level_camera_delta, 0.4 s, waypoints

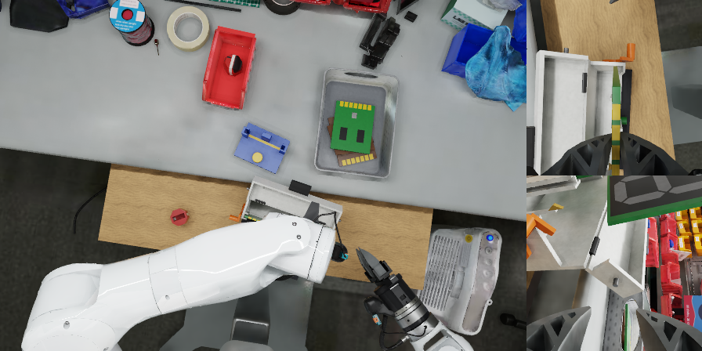R 234 933 -129, -57 25 78, -4 -96 28, 27. L 94 837 -91, 18 98 -5, -29 0 -96, 4. Camera 1004, 0 100 6, 100 0 0

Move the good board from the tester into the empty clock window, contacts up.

R520539479437519520501 L521542486507504520496
